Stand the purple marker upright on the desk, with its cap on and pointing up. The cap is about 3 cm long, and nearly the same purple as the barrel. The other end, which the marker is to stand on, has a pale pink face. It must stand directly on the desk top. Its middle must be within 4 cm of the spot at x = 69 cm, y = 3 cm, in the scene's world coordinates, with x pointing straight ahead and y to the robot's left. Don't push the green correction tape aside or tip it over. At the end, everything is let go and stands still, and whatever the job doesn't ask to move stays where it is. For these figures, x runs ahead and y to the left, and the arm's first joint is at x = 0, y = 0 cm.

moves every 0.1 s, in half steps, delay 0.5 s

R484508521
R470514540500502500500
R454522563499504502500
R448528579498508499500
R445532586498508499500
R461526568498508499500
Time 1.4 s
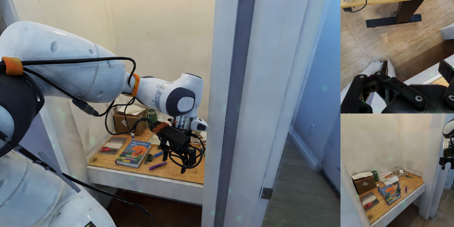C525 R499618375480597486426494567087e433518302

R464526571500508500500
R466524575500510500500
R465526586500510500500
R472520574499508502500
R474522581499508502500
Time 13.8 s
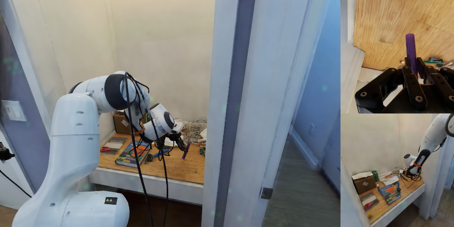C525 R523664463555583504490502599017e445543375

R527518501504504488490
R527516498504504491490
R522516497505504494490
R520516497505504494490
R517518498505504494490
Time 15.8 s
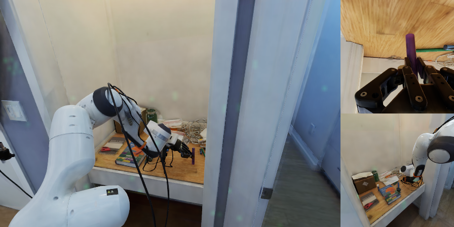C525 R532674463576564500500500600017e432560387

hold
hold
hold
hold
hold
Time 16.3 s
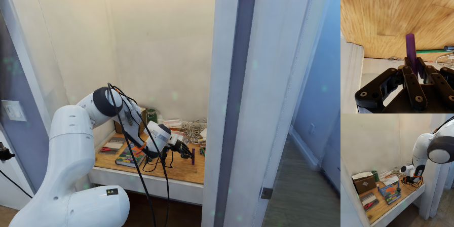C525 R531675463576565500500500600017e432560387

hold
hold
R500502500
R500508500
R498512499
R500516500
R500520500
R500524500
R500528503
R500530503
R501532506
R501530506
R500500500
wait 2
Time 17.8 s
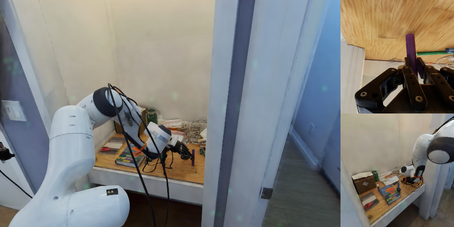C525 R531676462576565500500500600017e432560388

hold
R500500500500500500525
R500500500500500500525
R500500500500500500525
R500500500500500500516
R500500500500500500506
hold
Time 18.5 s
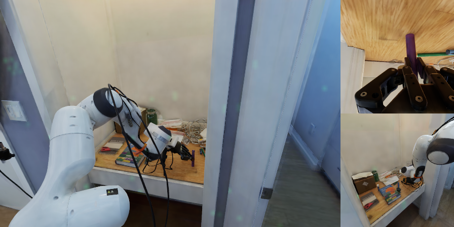C525 R531677462576565500500500600017e432561388

hold
hold
hold
hold
hold
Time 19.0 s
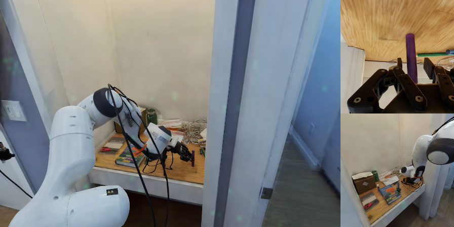C525 R531677462576565500500500600042e432561388

hold
R490490500500500500520
R480480500500500500520
R456458499500500500517
R435436496500500500507
R420422492
R414412485
R425424480497506500500
R441440478496506499500
R467462477494504501500
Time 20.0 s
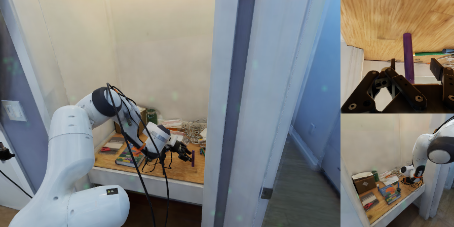C525 R528674464576565502498499600063e430558386

R486480479496504499500
R499490482496504499500
R502494484496504499500
R501494488
R500492490
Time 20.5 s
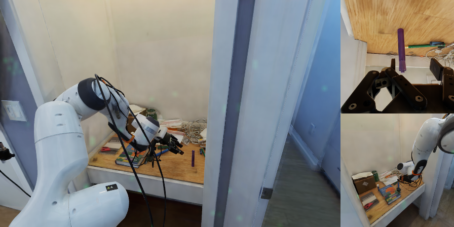C525 R515662464576565503498498600063e425549379

R499492492
R496494495
R497496498
hold
hold
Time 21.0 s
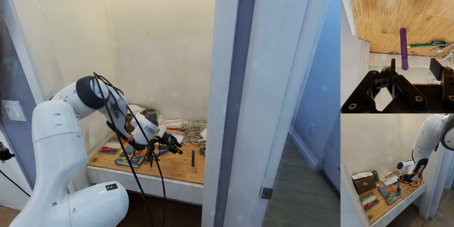C525 R514661463576565502499499600063e425547378

hold
hold
hold
hold
hold
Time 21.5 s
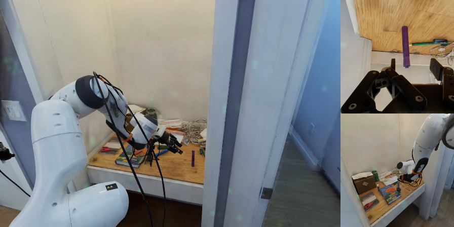C525 R514660462576565500500499600063e425547377

hold
hold
hold
hold
hold
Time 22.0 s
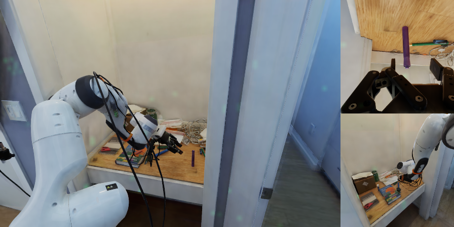C525 R514660462576565500500500600063e425547377

hold
hold
hold
hold
hold
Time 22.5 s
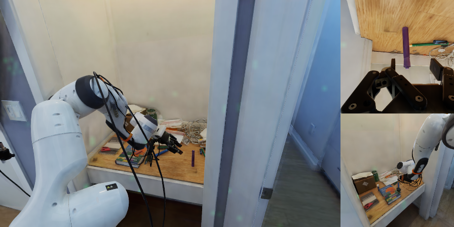C525 R514660462576565500500500600063e425547377

done
